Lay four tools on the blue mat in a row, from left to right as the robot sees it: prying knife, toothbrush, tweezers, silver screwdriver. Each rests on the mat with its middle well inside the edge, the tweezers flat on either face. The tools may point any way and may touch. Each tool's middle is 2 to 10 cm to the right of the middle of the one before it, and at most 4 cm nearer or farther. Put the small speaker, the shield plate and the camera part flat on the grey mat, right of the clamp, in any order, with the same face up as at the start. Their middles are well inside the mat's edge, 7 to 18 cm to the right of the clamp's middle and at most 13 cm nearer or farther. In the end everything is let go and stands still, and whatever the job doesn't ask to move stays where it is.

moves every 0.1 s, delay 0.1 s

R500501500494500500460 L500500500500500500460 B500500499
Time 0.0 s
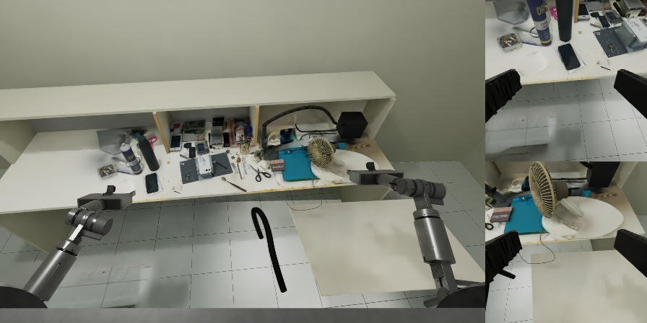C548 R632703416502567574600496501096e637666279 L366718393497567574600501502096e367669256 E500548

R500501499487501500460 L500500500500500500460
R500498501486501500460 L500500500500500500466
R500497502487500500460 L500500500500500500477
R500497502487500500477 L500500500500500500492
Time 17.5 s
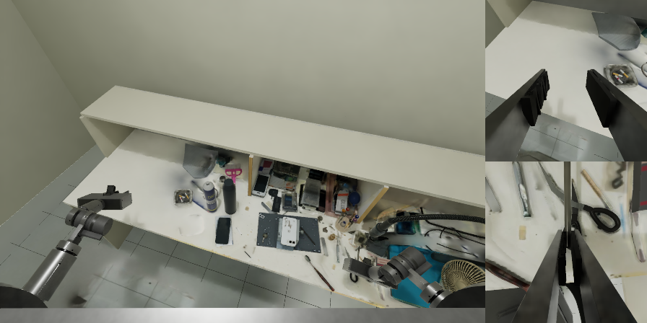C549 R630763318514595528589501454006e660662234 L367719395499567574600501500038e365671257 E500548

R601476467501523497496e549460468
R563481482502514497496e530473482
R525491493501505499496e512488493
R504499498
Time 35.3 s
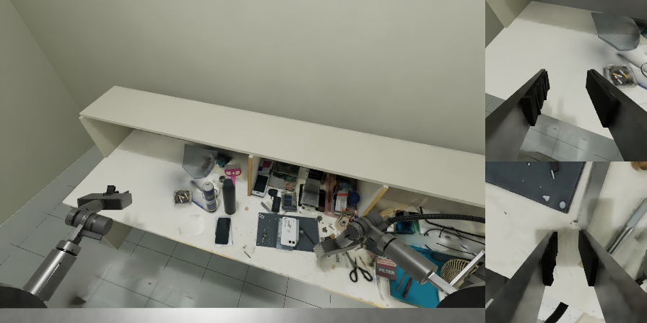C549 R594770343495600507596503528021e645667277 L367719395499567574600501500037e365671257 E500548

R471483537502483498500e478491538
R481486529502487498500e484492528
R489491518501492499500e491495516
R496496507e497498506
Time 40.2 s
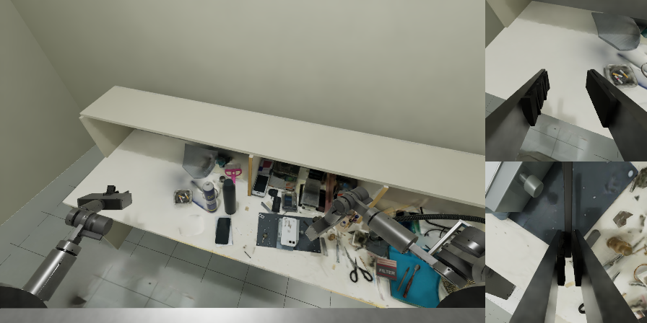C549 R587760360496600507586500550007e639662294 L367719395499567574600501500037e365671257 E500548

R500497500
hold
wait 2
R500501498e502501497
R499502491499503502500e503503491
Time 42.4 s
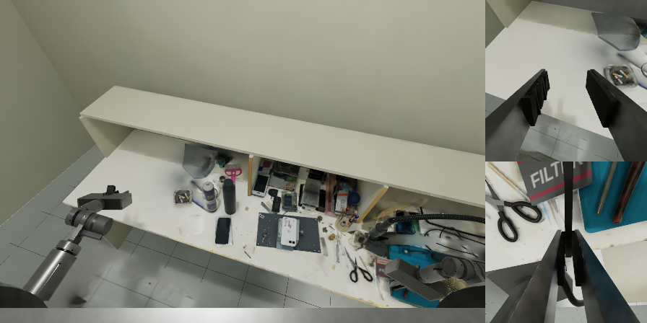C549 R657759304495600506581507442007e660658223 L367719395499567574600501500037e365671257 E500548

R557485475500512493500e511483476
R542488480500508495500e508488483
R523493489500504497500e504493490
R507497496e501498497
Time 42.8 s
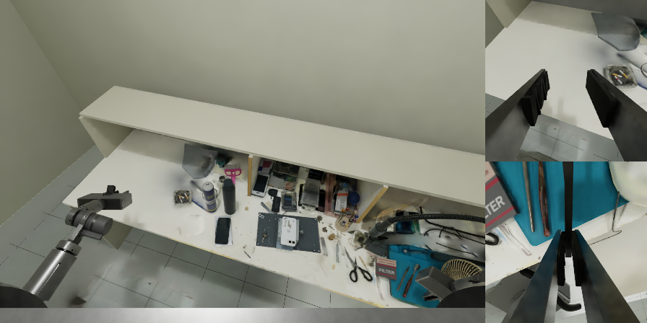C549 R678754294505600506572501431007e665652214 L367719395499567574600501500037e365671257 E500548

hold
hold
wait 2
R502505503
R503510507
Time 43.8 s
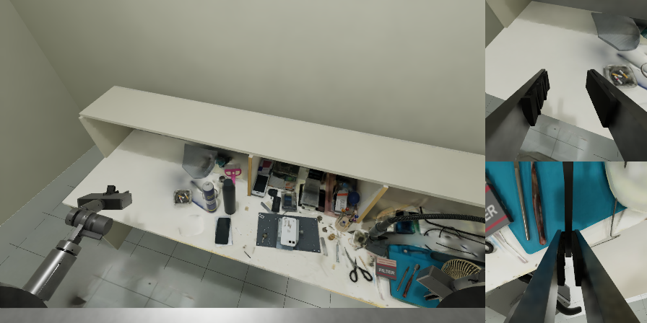C549 R680757296506600506571500430007e665653216 L367719395499567574600501500037e365671257 E500548

R501508505
R502510506
R502509505
R501507504
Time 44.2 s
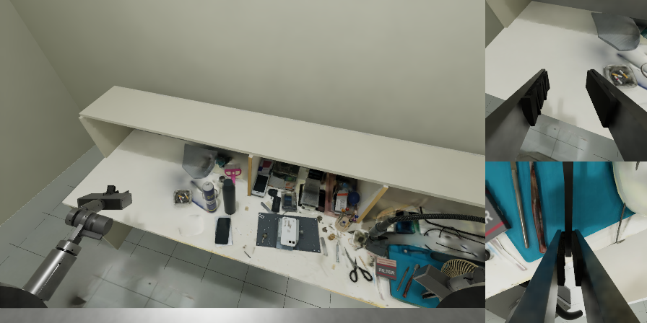C549 R681761298506600506571500430007e664655219 L367719395499567574600501500037e365671257 E500548

R501506504
R501506503
R501506502
R500506503
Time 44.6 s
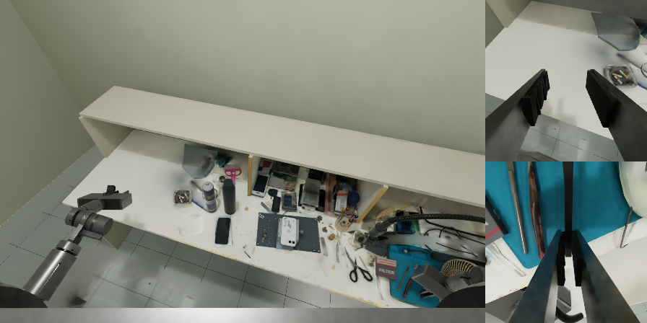C549 R682764299506600506571500430007e663656222 L367719395499567574600501500037e365671257 E500548

R500506503
R501506502
R501506502
R500507502
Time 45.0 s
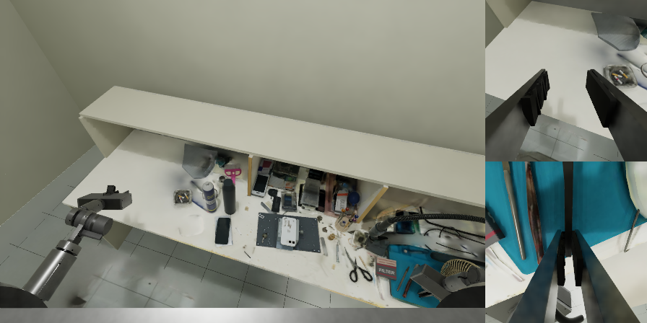C549 R682767300506600506571500430007e663657223 L367719395499567574600501500037e365671257 E500548

R500507502
R500507501
R500507501
R500507501
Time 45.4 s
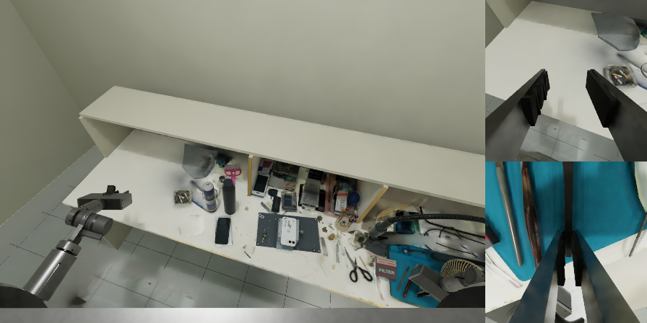C549 R682770301506600506571500430007e662658225 L367719395499567574600501500037e365671257 E500548

R500506501
R500505501
R499505501
R499505500
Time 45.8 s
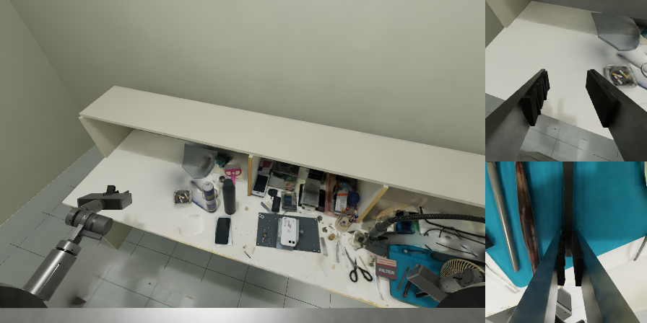C549 R682772301506600506571500430007e662658226 L367719395499567574600501500037e365671257 E500548

R500503500500500500514
R500501500500500500509
hold
hold
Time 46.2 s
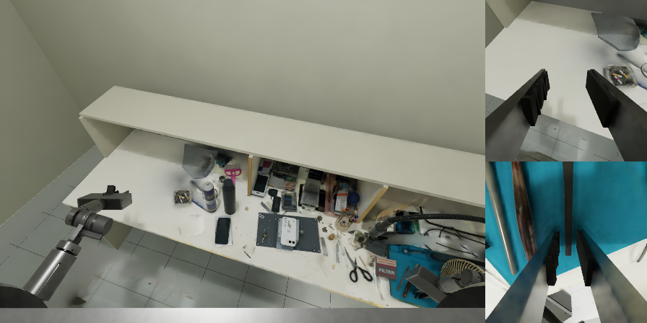C549 R682773301506600506571500430017e661659227 L367719395499567574600501500037e365671257 E500548

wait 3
R500497500
R500495500
R500491500
R500487500
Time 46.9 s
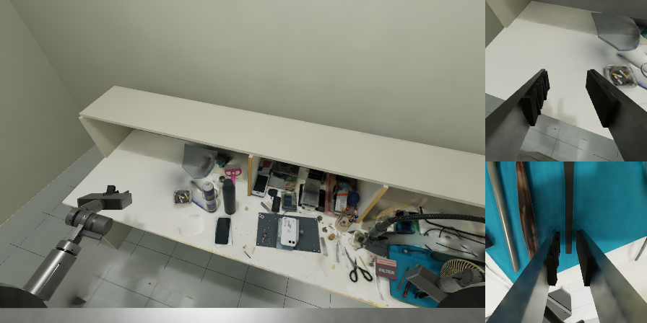C549 R682772301506600506572500430017e661658226 L367719395499567574600501500037e365671257 E500548

R501487500
R501492500
R500492500500500500506
R500488500500500500506
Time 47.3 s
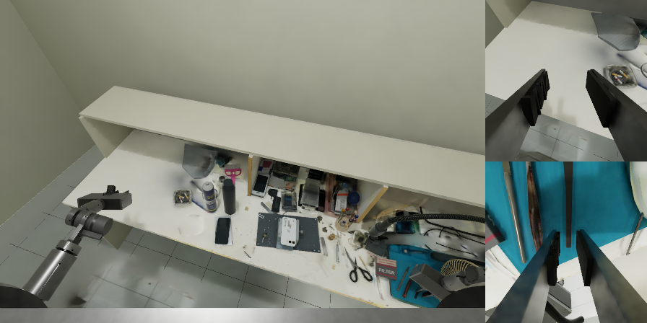C549 R682767301506600506572500430019e663657224 L367719395499567574600501500037e365671257 E500548

R501487500
R501493500
R500492500
R500487500
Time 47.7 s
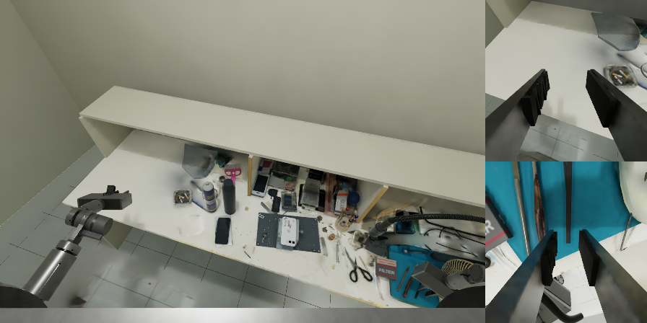C549 R682762301506600506572500430022e664656223 L367719395499567574600501500037e365671257 E500548

R501486499
R501492499
R500499500
hold
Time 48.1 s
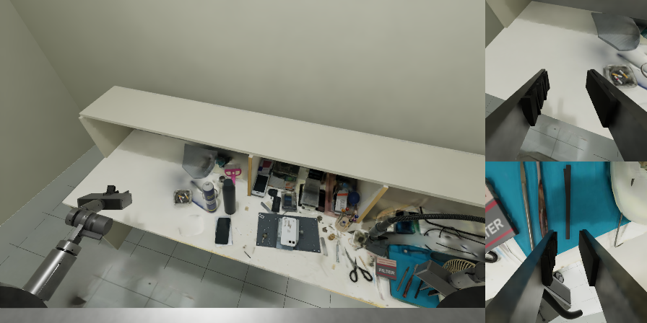C549 R682758301506600506572500430022e665655221 L367719395499567574600501500037e365671257 E500548

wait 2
R492503504501499499500e496503501
R469511515502494498500e484511507
R440517530503487497500e471519515
R417515548507482495500e460524522
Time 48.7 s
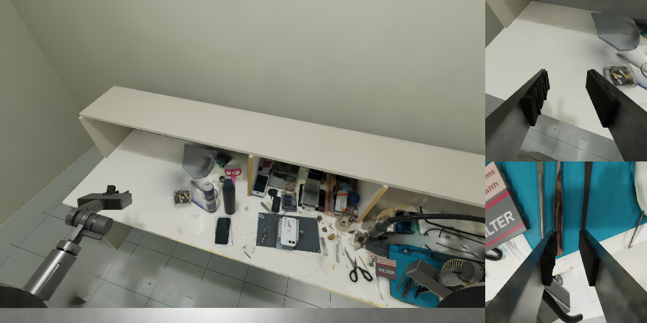C549 R673762306508599509577499436022e660658224 L367719395499567574600501500037e365671257 E500548

R401505562511479495500e454524526
R393492571514477494500e453521530
R401481568515480495500e457516528
R416476558514483496500e465511524
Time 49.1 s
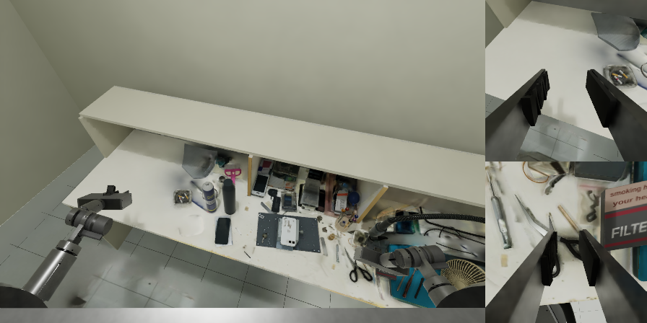C549 R631762333512595529593499463022e642667235 L367719395499567574600501500037e365671257 E500548

R448482536510490498500e479506515
R481493513504497500500e492502505
R497499502
hold
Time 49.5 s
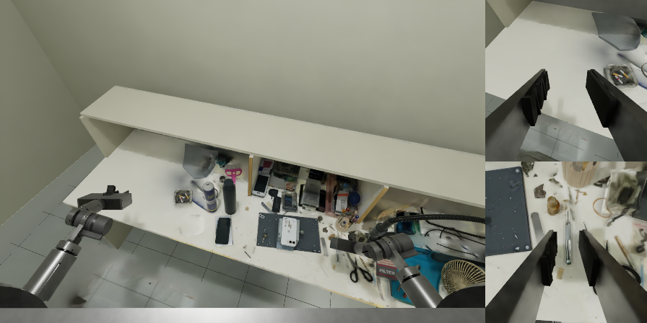C549 R614756346510590541597500475022e634670240 L367719395499567574600501500037e365671257 E500548

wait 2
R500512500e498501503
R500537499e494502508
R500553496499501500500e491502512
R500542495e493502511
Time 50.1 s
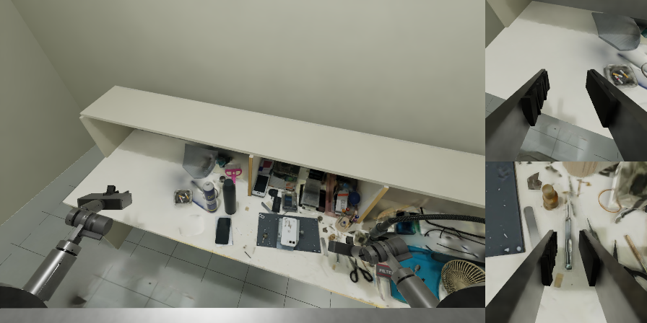C549 R614767346511590541597500475022e632670242 L367719395499567574600501500037e365671257 E500548

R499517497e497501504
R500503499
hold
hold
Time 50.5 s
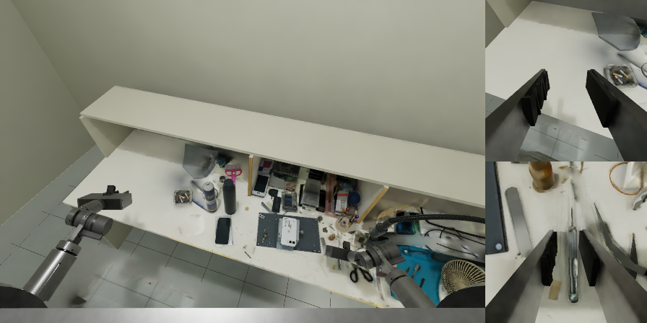C549 R614774345511591541597500474022e631670244 L367719395499567574600501500037e365671257 E500548

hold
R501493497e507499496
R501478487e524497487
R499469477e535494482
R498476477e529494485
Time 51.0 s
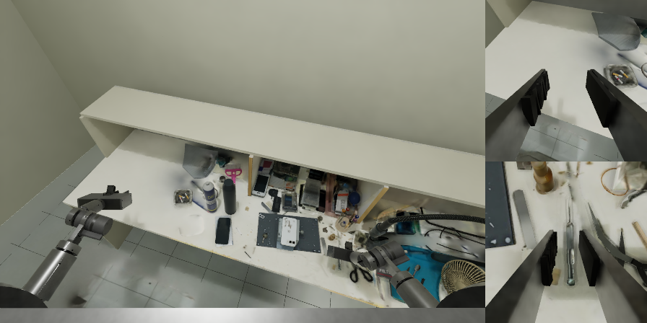C549 R613767341511591540596500474022e636670242 L367719395499567574600501500037e365671257 E500548

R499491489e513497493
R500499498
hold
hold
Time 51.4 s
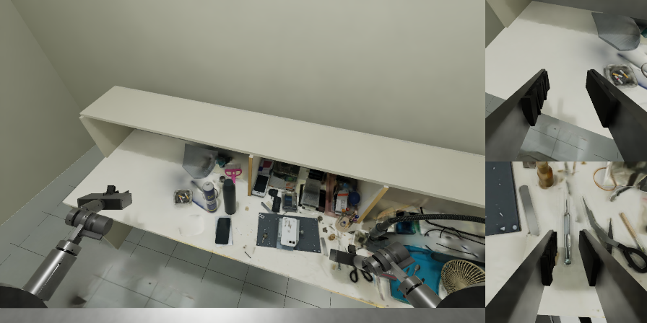C549 R613763336511591541597500474022e642668239 L367719395499567574600501500037e365671257 E500548

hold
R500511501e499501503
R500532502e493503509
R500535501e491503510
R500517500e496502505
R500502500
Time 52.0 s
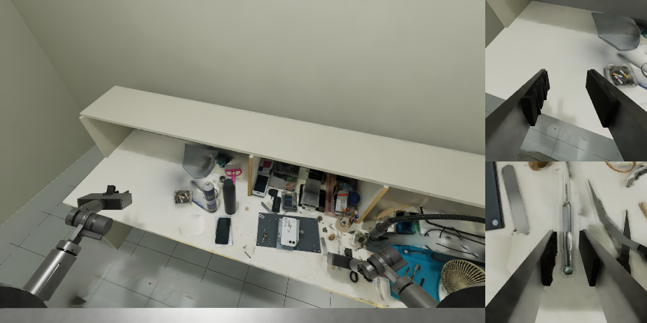C549 R613774337511591541597500474022e640669242 L367719395499567574600501500037e365671257 E500548

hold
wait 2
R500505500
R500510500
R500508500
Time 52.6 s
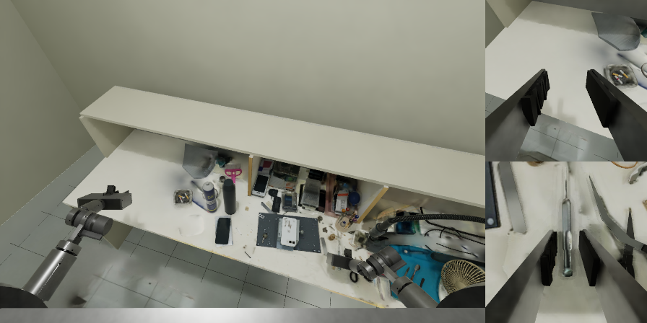C549 R613776337511591541597500474022e640669242 L367719395499567574600501500037e365671257 E500548

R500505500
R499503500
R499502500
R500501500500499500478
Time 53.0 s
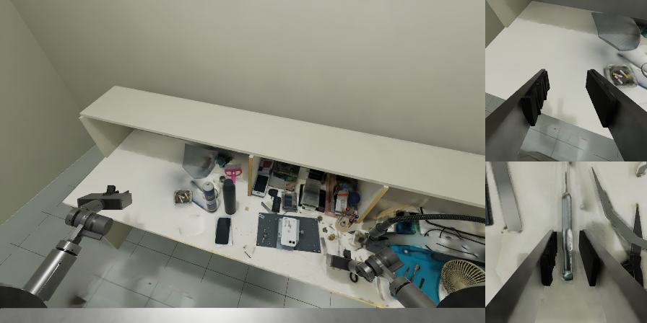C549 R613778337511591541597500474022e639670243 L367719395499567574600501500037e365671257 E500548

R500500501500499500478
R500500501500500500491
R500500500500500500491
R500500500500500500491
R500498500
R500495500
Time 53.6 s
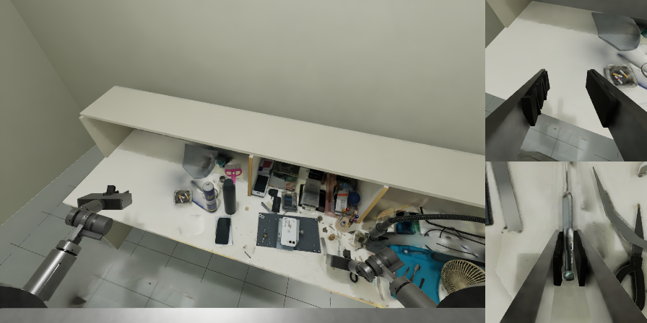C549 R613778337511591541597500475011e639670243 L367719395499567574600501500037e365671257 E500548

R500491500
R500488500
R500487500
R500488500
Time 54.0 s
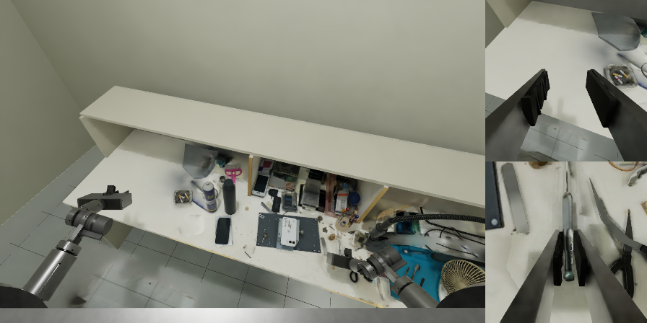C549 R613774337511591541597500475011e640669242 L367719395499567574600501500037e365671257 E500548

R501487500
R501486500
R500487500
R500488500
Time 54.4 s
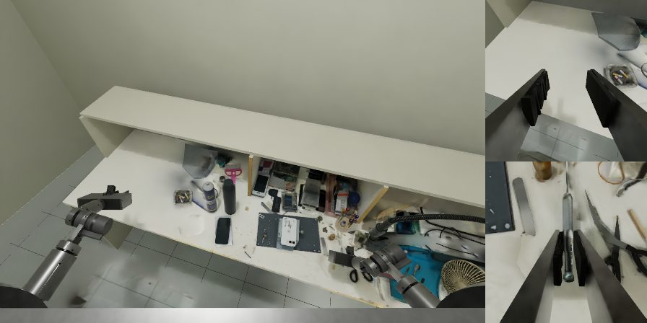C549 R613768337511591541597500475011e642669240 L367719395499567574600501500037e365671257 E500548

R500488500
R500487500
R500487500
R501488500
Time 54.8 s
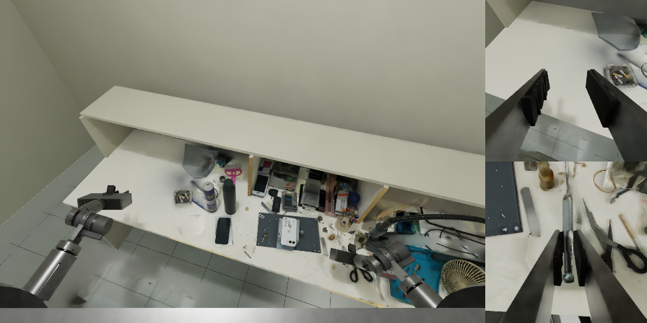C549 R613762337511591541597500475011e643668239 L367719395499567574600501500037e365671257 E500548

R501488500
R500487500
R500487500
R500488500
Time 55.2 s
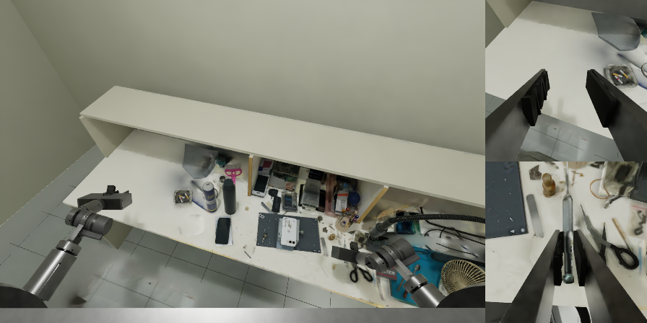C549 R613756337511591541597500475011e644668238 L367719395499567574600501500037e365671257 E500548

R500487500
R500487500
R500487500
R500488500
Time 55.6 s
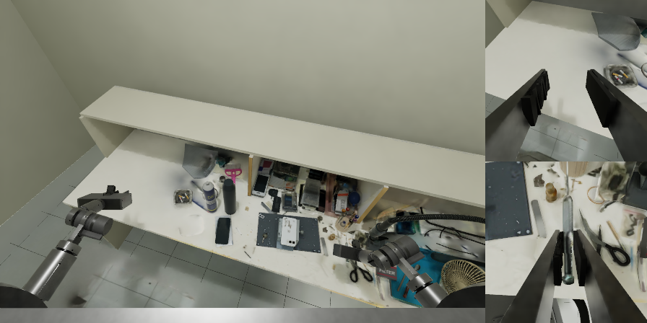C549 R613750337511591541597500475011e645667237 L367719395499567574600501500037e365671257 E500548

R500494500
hold
hold
hold
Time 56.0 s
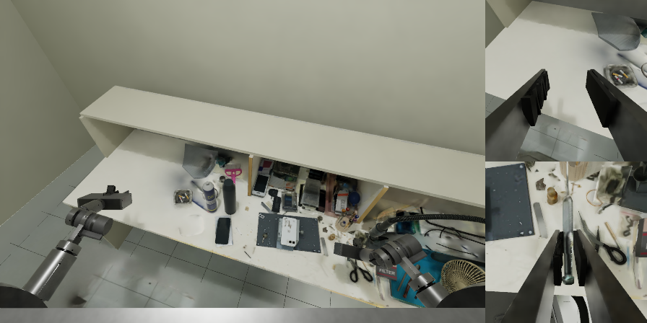C549 R613748337511591541597500475011e647667236 L367719395499567574600501500037e365671257 E500548

R515508492499503501491e506497492
R555526472497511502491e521488474
R603541447496521502491e536477456
R639538430497527501491e545465448
R651521427499528498491e547459451
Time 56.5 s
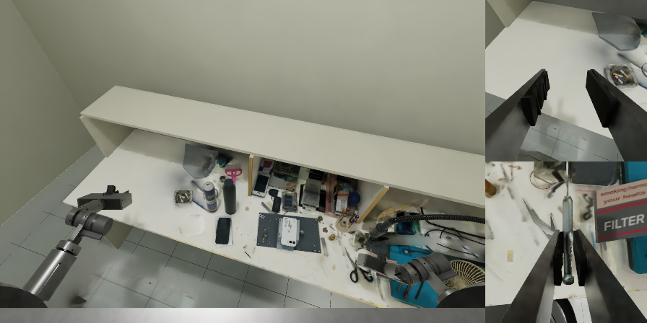C549 R636758325514592536591502458011e654662226 L367719395499567574600501500037e365671257 E500548

R639504436502524495491e540460461
R589495460502514496491e525473477
R535497483500505498491e510489492
R506500497
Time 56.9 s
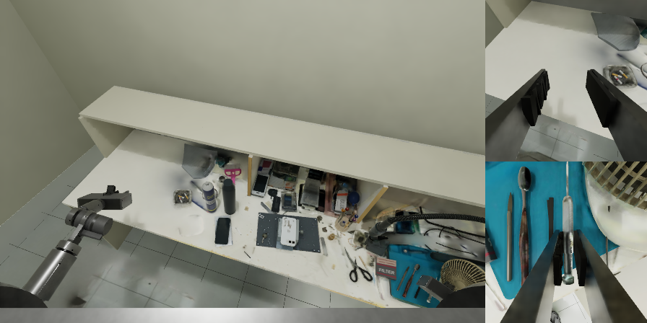C549 R691762299529591530572500430011e670647210 L367719395499567574600501500037e365671257 E500548

hold
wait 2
R500506500
R500512500
R500508500
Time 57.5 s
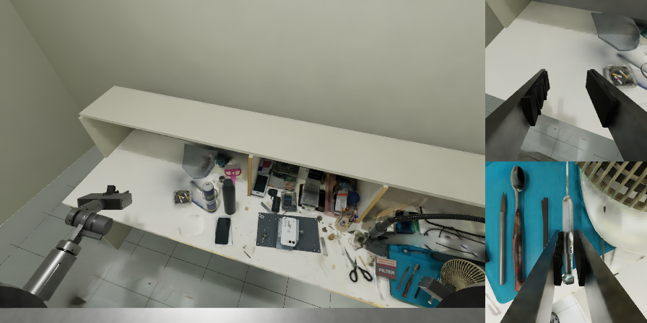C549 R692764299530591530572500430011e670647210 L367719395499567574600501500037e365671257 E500548

R500508500
R499511500
R499508500
R500508500
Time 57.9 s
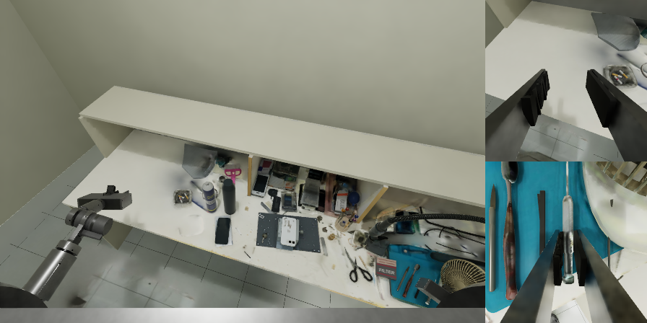C549 R692768299530591530572500430011e669649212 L367719395499567574600501500037e365671257 E500548

R500509500
R499508500
R499506500
R500505500
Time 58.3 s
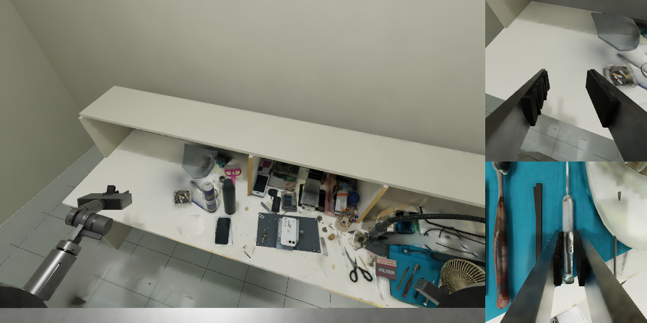C549 R692771299530591530572500430011e668650213 L367719395499567574600501500037e365671257 E500548

R500503500500500500514
R500500500500500500509
R500500500
hold
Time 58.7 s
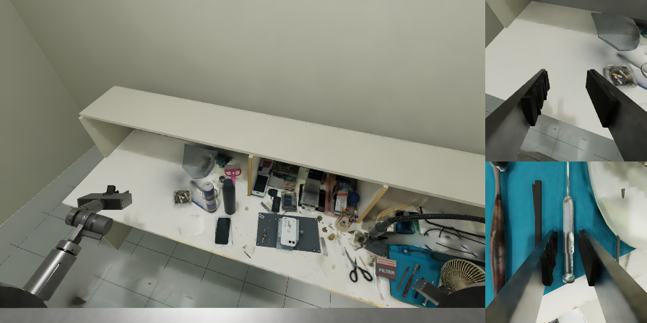C549 R692772299530591530571500430021e668650214 L367719395499567574600501500037e365671257 E500548

hold
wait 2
R500498500
R500495500
R500491500
